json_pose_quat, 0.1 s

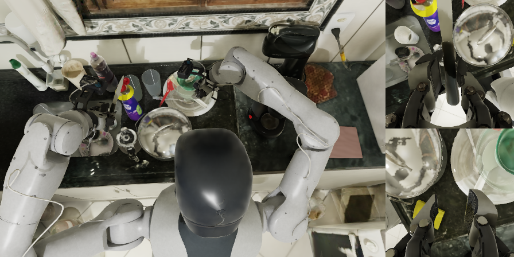R 476 4 236, 8 51 -86, 90 -41 -16, 37. L 335 287 383, 56 -21 -80, -35 -94 0, 15. Camera 1 28 1105, 35 -1 -94, -4 -100 -1
{"right": {"position": [0.476, 0.004, 0.236], "rotation": [0.203, -0.821, -0.505, -0.172], "gripper": 0.037}, "left": {"position": [0.335, 0.287, 0.383], "rotation": [0.057, 0.935, -0.166, 0.308], "gripper": 0.015}}

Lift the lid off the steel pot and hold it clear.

{"right": {"position": [0.451, 0.022, 0.256], "rotation": [0.201, -0.771, -0.580, -0.167], "gripper": 0.043}, "left": {"gripper": 0.000}}
